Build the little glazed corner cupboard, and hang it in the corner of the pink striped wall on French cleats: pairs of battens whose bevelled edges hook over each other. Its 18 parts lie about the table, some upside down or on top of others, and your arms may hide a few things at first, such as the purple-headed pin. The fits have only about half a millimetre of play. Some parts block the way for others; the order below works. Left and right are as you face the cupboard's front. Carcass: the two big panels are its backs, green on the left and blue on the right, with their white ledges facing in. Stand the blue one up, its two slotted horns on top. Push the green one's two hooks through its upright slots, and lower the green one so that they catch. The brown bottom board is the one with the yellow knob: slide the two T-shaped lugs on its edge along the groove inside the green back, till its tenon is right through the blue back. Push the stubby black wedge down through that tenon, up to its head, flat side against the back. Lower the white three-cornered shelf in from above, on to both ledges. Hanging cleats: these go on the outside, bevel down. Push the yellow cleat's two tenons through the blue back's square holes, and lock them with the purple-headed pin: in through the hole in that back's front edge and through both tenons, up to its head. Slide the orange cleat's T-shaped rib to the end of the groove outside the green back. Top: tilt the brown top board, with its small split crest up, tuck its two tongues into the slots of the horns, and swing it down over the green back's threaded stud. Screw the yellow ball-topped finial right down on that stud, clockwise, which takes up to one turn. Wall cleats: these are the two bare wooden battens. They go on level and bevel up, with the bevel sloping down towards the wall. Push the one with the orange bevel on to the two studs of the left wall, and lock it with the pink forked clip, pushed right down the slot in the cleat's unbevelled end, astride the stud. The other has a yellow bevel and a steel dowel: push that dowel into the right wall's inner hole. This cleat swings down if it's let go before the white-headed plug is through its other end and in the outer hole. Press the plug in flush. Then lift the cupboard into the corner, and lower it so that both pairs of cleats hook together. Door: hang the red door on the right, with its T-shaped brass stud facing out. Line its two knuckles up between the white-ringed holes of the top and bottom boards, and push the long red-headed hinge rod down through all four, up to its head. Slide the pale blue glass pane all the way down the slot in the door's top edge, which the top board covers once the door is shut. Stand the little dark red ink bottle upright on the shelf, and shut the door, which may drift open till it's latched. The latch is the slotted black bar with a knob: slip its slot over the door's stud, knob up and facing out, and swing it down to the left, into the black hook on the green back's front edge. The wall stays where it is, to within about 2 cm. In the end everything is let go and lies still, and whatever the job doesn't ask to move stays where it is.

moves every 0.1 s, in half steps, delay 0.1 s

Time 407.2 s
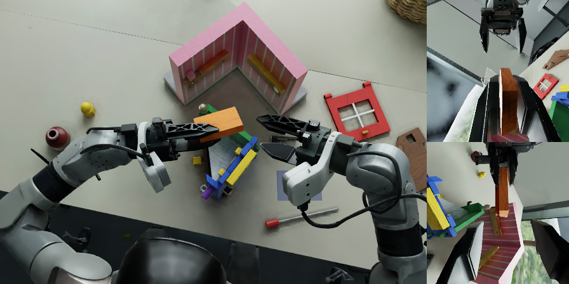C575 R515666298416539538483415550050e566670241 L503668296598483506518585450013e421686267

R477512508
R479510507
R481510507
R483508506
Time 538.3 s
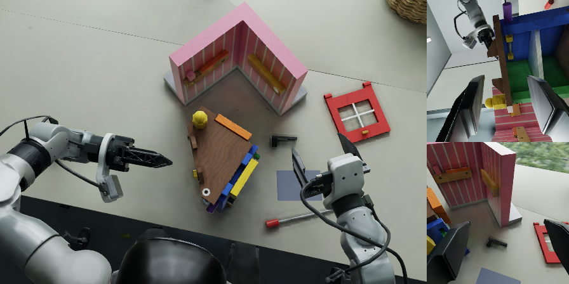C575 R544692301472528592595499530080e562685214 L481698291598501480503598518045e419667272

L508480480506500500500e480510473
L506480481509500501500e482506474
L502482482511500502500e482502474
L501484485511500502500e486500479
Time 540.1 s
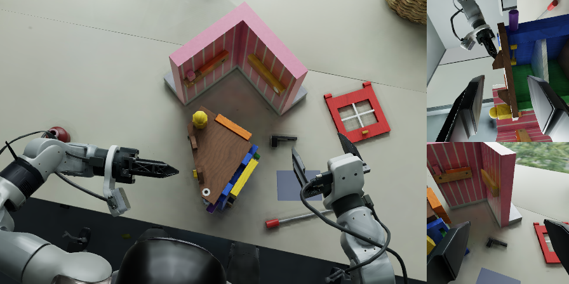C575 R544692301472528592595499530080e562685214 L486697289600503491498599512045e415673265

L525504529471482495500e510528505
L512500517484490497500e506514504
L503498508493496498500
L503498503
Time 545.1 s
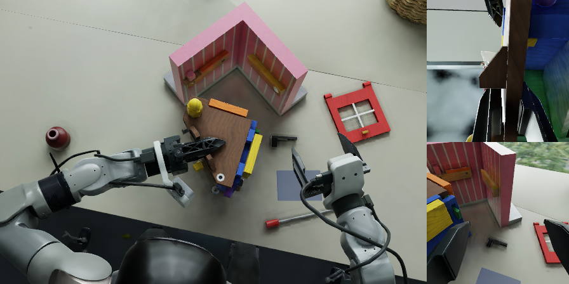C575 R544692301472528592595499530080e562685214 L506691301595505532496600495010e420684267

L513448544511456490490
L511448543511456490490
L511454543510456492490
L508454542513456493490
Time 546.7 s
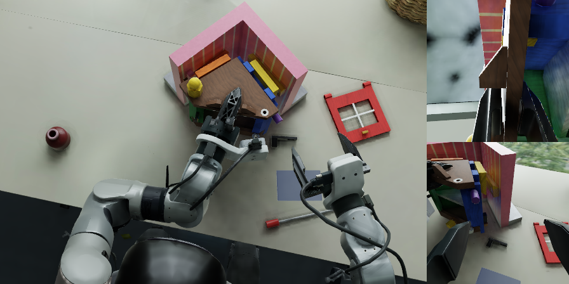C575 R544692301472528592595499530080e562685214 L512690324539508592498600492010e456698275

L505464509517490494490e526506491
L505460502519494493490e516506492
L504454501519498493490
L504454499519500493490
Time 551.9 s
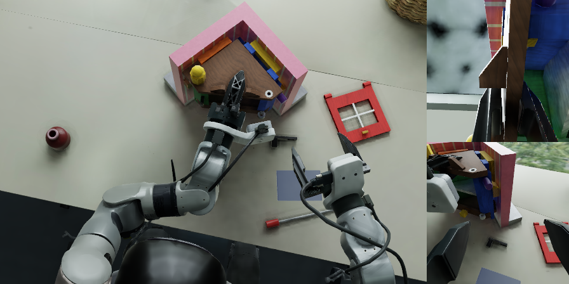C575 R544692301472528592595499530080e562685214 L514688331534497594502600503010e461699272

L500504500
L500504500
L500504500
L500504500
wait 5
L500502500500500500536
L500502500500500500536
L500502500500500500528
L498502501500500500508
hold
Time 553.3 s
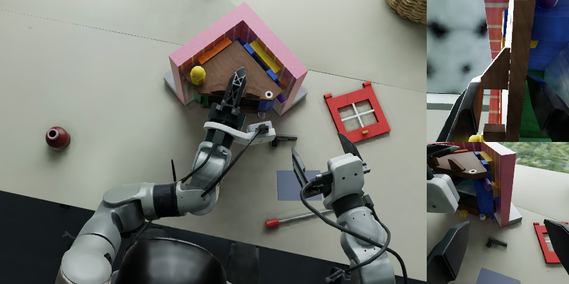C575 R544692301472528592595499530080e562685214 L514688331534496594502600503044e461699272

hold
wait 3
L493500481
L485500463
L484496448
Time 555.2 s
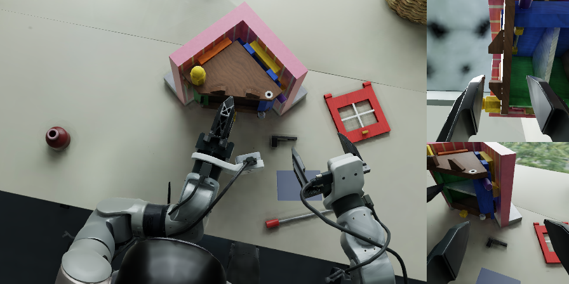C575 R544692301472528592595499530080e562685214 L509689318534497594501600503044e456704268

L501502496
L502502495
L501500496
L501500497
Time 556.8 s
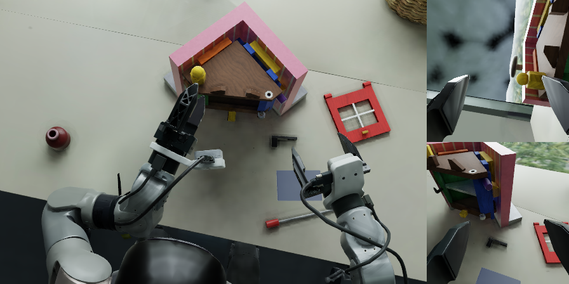C575 R544692301472528592595499530080e562685214 L494673317546484587512599512078e435696270

L435472491509520484500
L451472492508516487500
L460470495507512489500
L465470497506508492500e469482460
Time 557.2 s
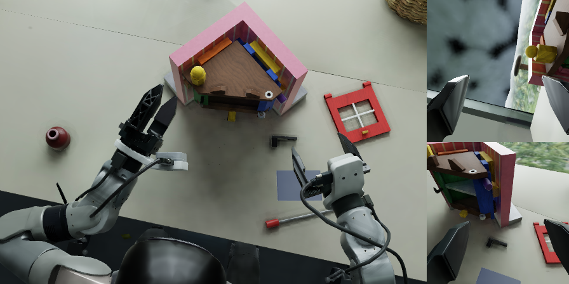C575 R544692301472528592595499530080e562685214 L483671316553479582519597513078e419690259

L466474499504506494500e476486462
L468476501507504495500
L473480501506502498500
L477484502
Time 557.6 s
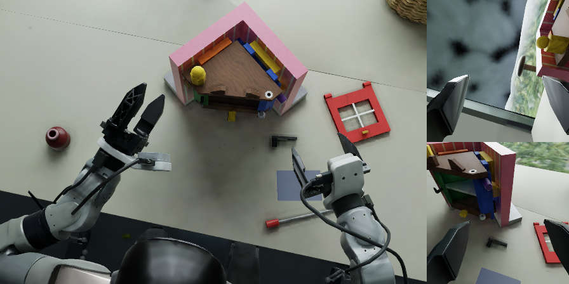C575 R544692301472528592595499530080e562685214 L477669316555475580523596514078e414687253

L480486503
L480488503502502499500
L480490503
L482490502
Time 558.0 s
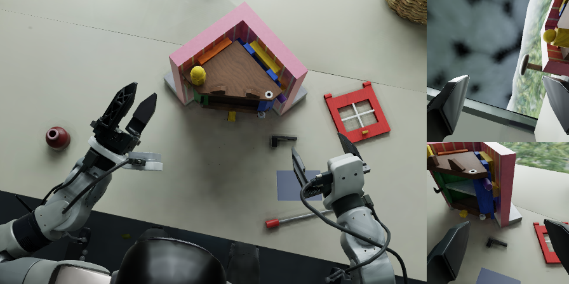C575 R544692301472528592595499530080e562685214 L474667316556474579523596515078e413685250

L488490502e499502492
L492492503e501506496
L495496504
L497498503
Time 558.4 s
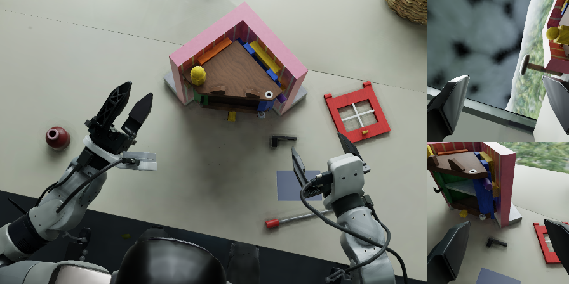C575 R544692301472528592595499530080e562685214 L473667316556474579524596515078e412685249

L497498503
L497498503
L497496503
L496498501
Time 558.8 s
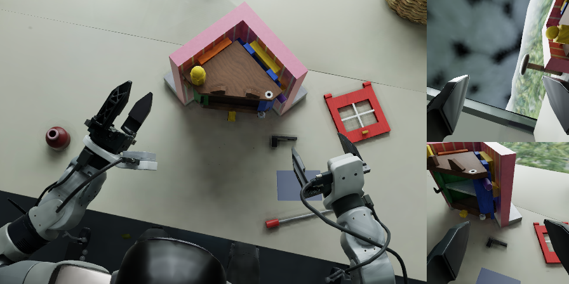C575 R544692301472528592595499530080e562685214 L473667316556474579524596515078e412685249

hold
hold
hold
L497506503497500499500e499502498
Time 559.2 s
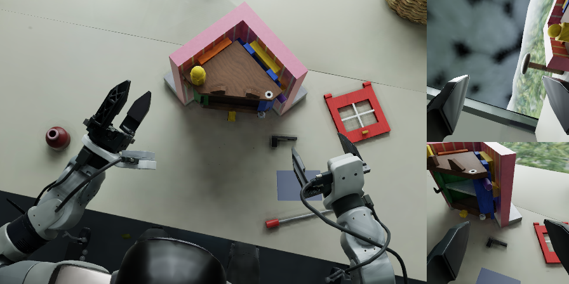C575 R544692301472528592595499530080e562685214 L472666316556474579523596515078e412685248

L487520511488498496500e500504494
L472540518473494490500e501508485
L456562526459490485500e500512477
L442580527448486478500e501514468
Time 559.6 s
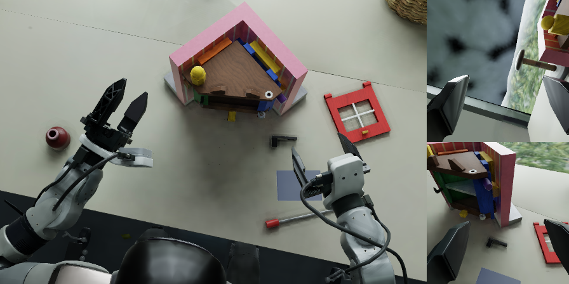C575 R544692301472528592595499530080e562685214 L468672319552482584527596504078e412686246

L430592525439484473500e501512461
L422598515434484464500e503512454
L416598502432482458500e504510450
L411592489436480451500e506508445
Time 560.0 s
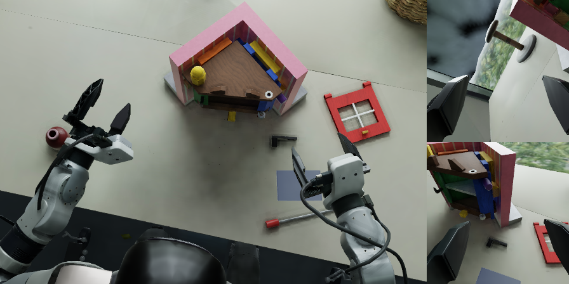C575 R544692301472528592595499530080e562685214 L455690321541508591545585472078e413688238

L409582477440478445500e507504442
L408566467448476442500e508500440
L408550461458476441500e509494442
L411532457467474442500e510490444
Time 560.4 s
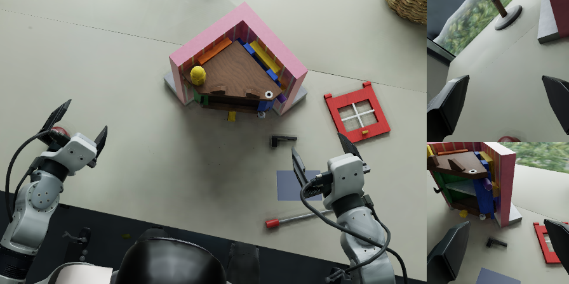C575 R544692301472528592595499530080e562685214 L440704317534526590570556457078e414689229

L417516457477474447500e510488450
L424504459485476452500e510488456
L434496464492478460500e510488462
L448492472496482470500e509490471
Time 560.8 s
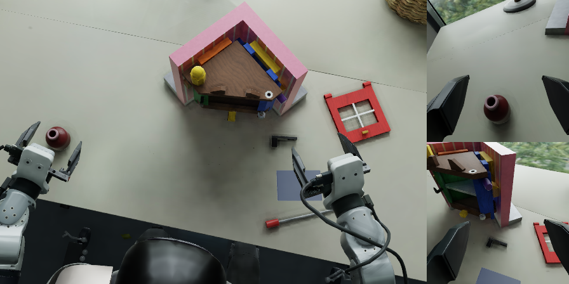C575 R544692301472528592595499530080e562685214 L425707309528530591591523465078e415687221

L466490482500488481500e506494481
L484492491501494491500e503496490
L494498494
L498500494
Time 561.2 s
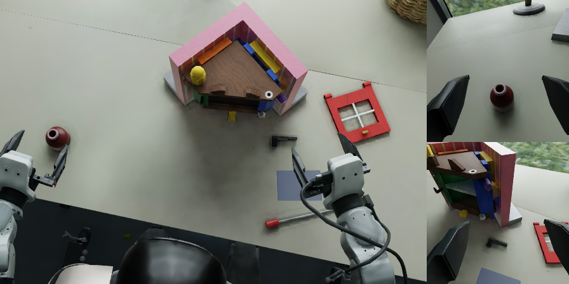C575 R544692301472528592595499530080e562685214 L421706307526528593594517469078e416686218

L499500496
L499500496
L499500496
hold
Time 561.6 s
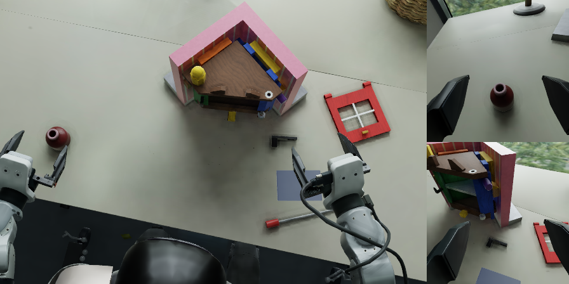C575 R544692301472528592595499530080e562685214 L421706307526528593594516469078e416686218

hold
L492528496497506492500
L484554497495508487500
L479570495493508486500
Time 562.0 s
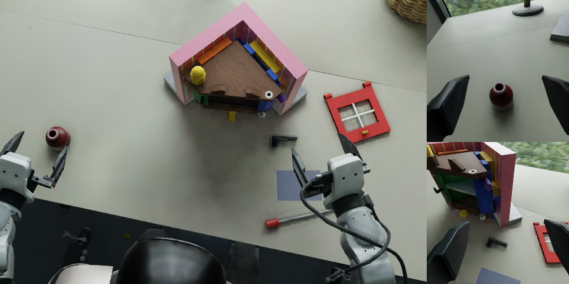C575 R544692301472528592595499530080e562685214 L420709307529526592594512467078e417687219

L487556492492506490500
L491548493494508494500
L494542494495508493500
L492542494495506493500
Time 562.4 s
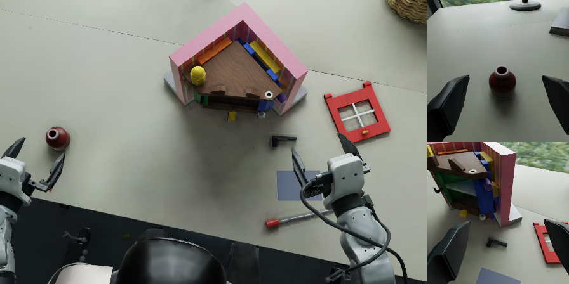C575 R544692301472528592595499530080e562685214 L417717306533527590593505464078e418691222

L494536496496506495500
L497530497494504496500
L499526496495504498500
L499524496497504497500
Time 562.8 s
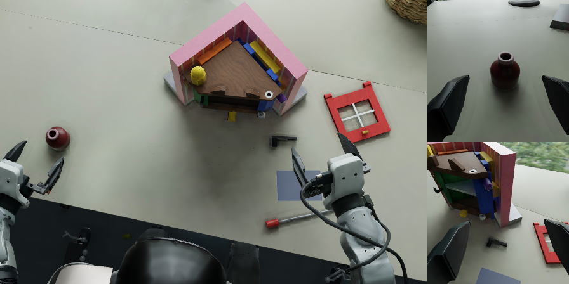C575 R544692301472528592595499530080e562685214 L416721305536527589593501463078e419694225

L499522498497504497500
L499524496497504497500
L501520497497504497500
L504514499
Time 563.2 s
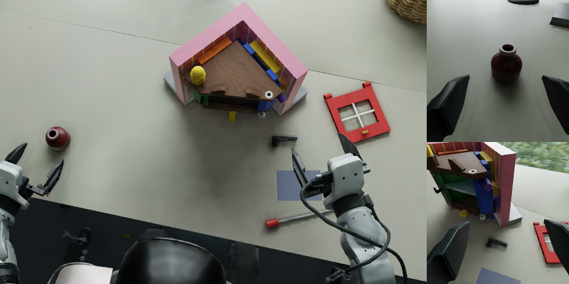C575 R544692301472528592595499530080e562685214 L415724305537526589592499462078e419695226

L506508498
L506506498
L506504500
L506504500
L504504501
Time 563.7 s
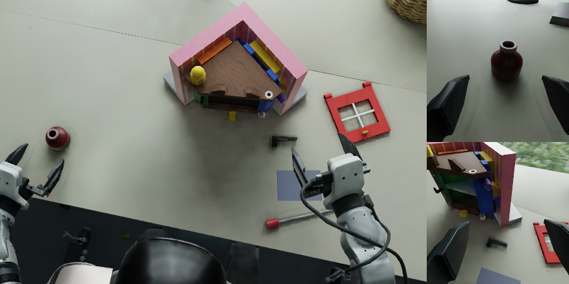C575 R544692301472528592595499530080e562685214 L415725305538526589592498461078e419695227

hold
hold
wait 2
L507504514
L511508526
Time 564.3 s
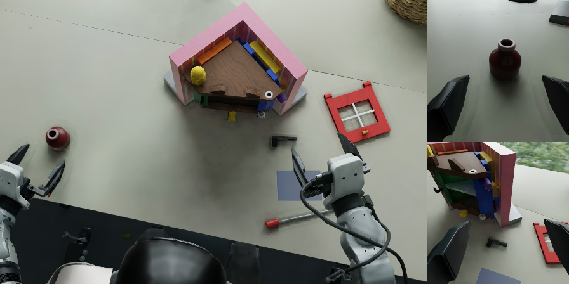C575 R544692301472528592595499530080e562685214 L416725305539527588592498460078e419696228

L511510524
L509512518
L508512516
L508508516
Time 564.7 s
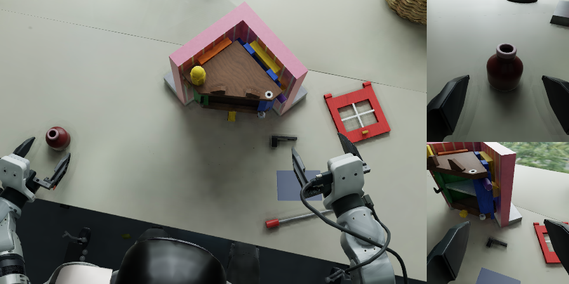C575 R544692301472528592595499530080e562685214 L418726309539526588592498460078e420697230

L507508514
L507508513
L503506509
L503506509
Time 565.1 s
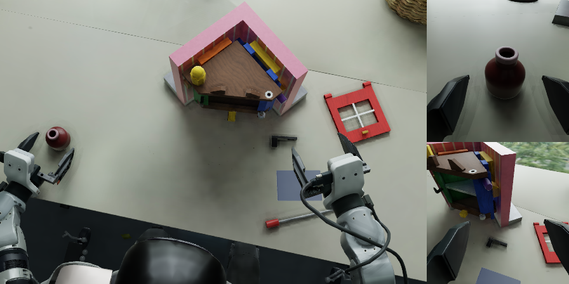C575 R544692301472528592595499530080e562685214 L419727312539527588592498460078e420698232

L505506513
L504504511
L501504504
hold
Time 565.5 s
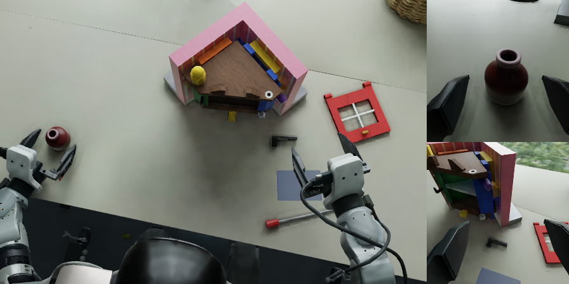C575 R544692301472528592595499530080e562685214 L419728313539527588592498460078e420698234

hold
hold
L501500502500500500460
L501500502500500500460
L502500499500500500460
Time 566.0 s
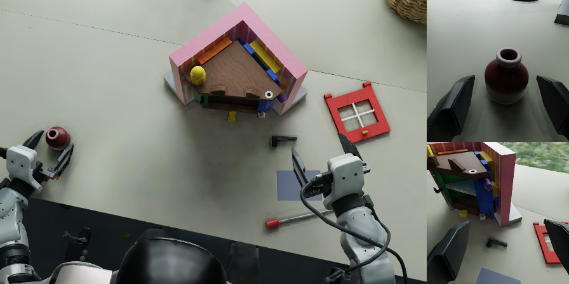C575 R544692301472528592595499530080e562685214 L419728313539527588592498460047e420698234

L500500500500500500460
L502500499500500500460
L502500499499500498460
L502500499499500498460
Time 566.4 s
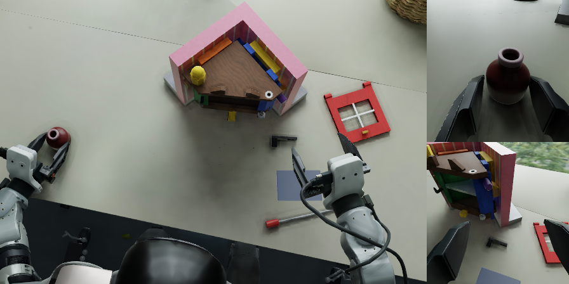C575 R544692301472528592595499530080e562685214 L419728313539527588592498460045e420698234

hold
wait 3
L500488500
L500478500
L503454508499494498490
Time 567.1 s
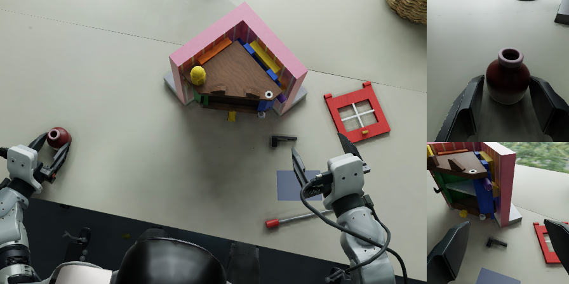C575 R544692301472528592595499530080e562685214 L420728312539529587591498459045e419697233

L502430516501488496490
L508422533499478492490
L511430543498470488490
L509454533499478490490
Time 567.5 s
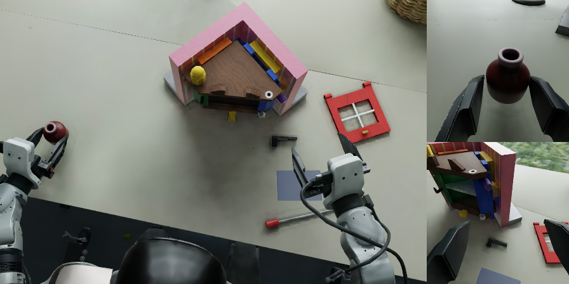C575 R544692301472528592595499530080e562685214 L421719316530531590595494471045e417694230

L503474516501490496490
L496484508
L496484506
L496484506
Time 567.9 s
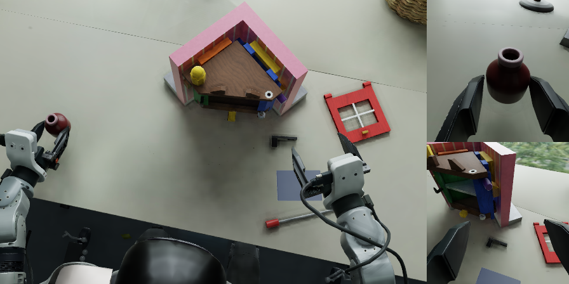C575 R544692301472528592595499530080e562685214 L422718317527533591596492474045e417694230

L496484508
L498488505
L499492503
L499494503
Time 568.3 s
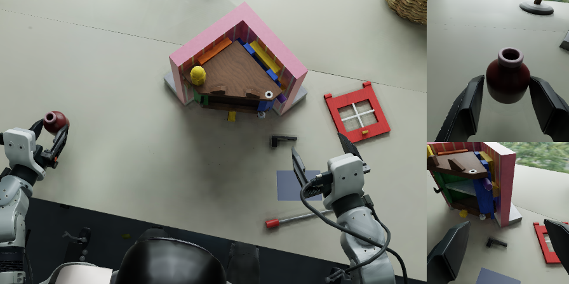C575 R544692301472528592595499530080e562685214 L421716318526531591596492475045e417694231

hold
hold
L509494507502500499490e499502504
L533474528511504500490e498504520
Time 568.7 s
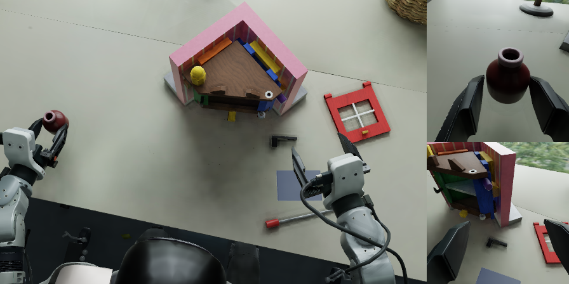C575 R544692301472528592595499530080e562685214 L421715318526530592597492475045e417694231

L572446553521512499490e498504541
L609418570532520499490e499504562
L635394571537522497490e499500577
L653374561541522496490e502492584
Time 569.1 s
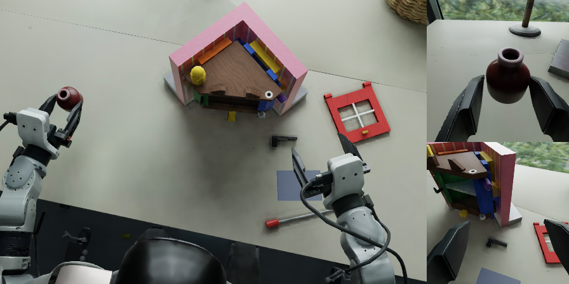C575 R544692301472528592595499530080e562685214 L436701331534513593594498466045e417694241

L658364540543522495490e503482588
L653364518543522495490e507474585
L637374496538518495490e508466576
L615390483532516495490e509464567
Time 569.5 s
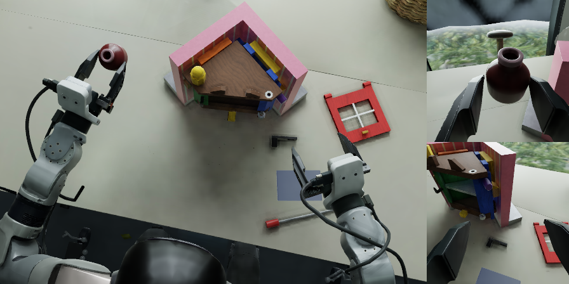C575 R544692301472528592595499530080e562685214 L462674337545486588589507456045e417690255

L593412476524512496490e508464552
L567436479518508496490e508470540
L541464483509504497490e504480524
L519486493e502492512
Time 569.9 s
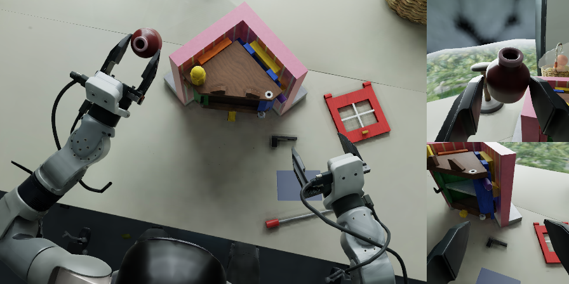C575 R544692301472528592595499530080e562685214 L475661333549473583587511452045e418685263

L508496497
L504496501
L502494499
L503494501
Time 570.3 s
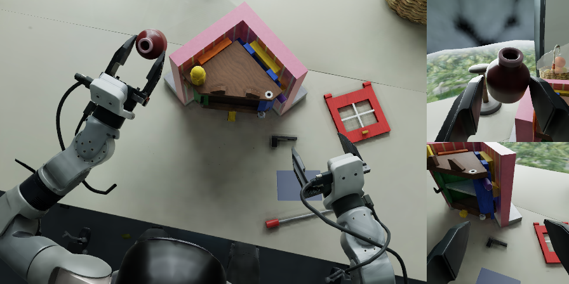C575 R544692301472528592595499530080e562685214 L476661332549474583587511452045e418684264

L503494501
L501496502
hold
L505518479494494500490
L512536456485490501490
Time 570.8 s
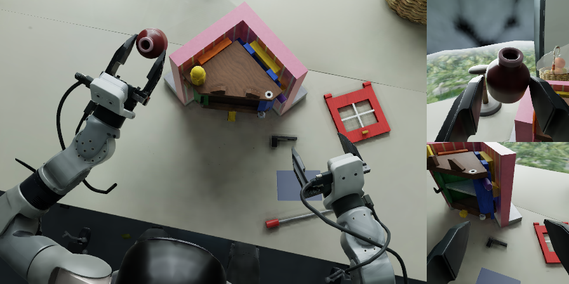C575 R544692301472528592595499530080e562685214 L476660332548473583587510452045e418684264

L520550436480488503490
L526554436478486504490
L532560440476484504490
L535564443474484505490
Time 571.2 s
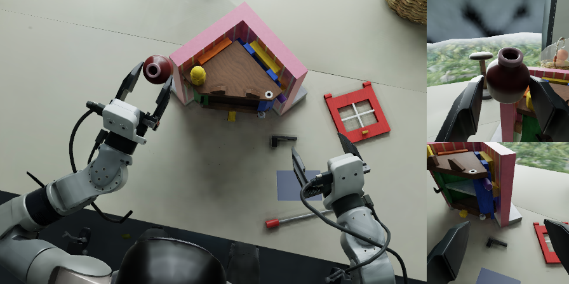C575 R544692301472528592595499530080e562685214 L479668323541483590591506459045e419686263

L540566452474482505490
L547570458473482507490
L545566465475486509490
L548568473476486511490
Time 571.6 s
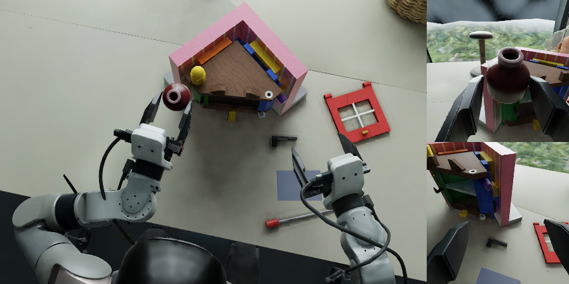C575 R544692301472528592595499530080e562685214 L486677316531496595595500469045e428694267

L551568478475484509490
L540550486484488508490
L538546493486488509490
L544546497486488507490
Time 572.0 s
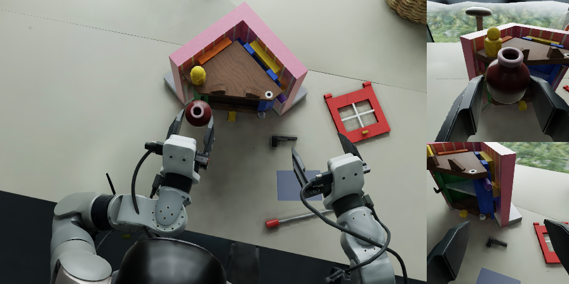C575 R544692301472528592595499530080e562685214 L494686312523509597597499477045e442701269

L545536497486492503490e570532475
L536534500489492506490e561528470
L529526505493492505490
L532524506494492506490
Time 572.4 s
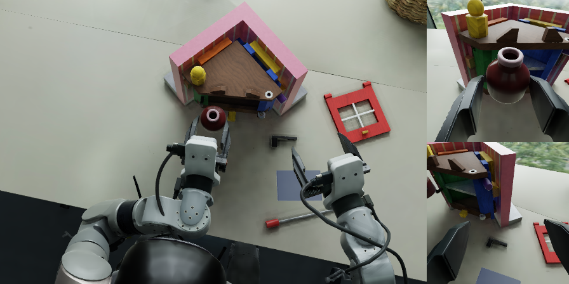C575 R544692301472528592595499530080e562685214 L501692312517518597598498483045e452705266

L524518502495494504490
L525514498497498503490e536510475
L521510499499500503490e534512471
L521508499497500503490
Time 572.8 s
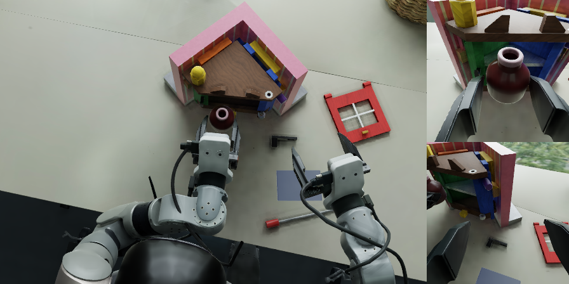C575 R544692301472528592595499530080e562685214 L505696313514523596599498486045e458706264

L516506503
L521508499498500501490
Re500500500 L516504497e519502487
L520502495500500500490e521502486
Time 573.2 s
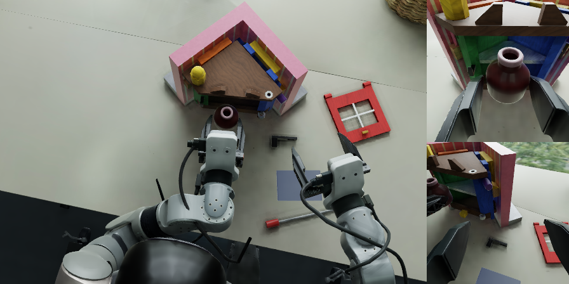C575 R544692301472528592595499530080e562685214 L507698315511524596599499489045e462706261

Re500500500 L513500493e511498496
L515502495
L514500493
L518500490497506499490
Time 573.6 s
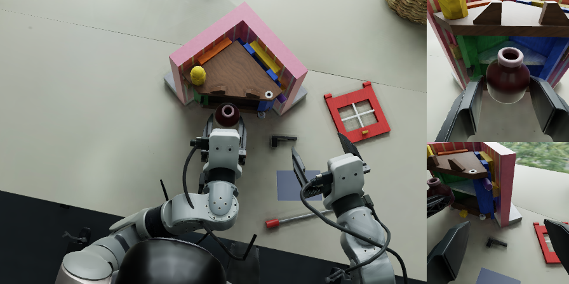C575 R544692301472528592595499530080e562685214 L507699316508524597600501492045e463706261

L517496488499506498490
L515496488499506498490
L511494490
L512494492
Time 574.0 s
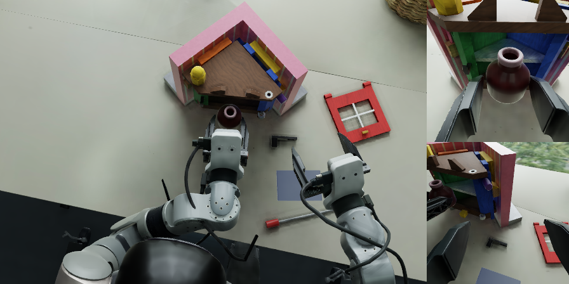C575 R544692301472528592595499530080e562685214 L508699315509525596600500491045e464706261

L512496492
L508498493
L505498496
hold
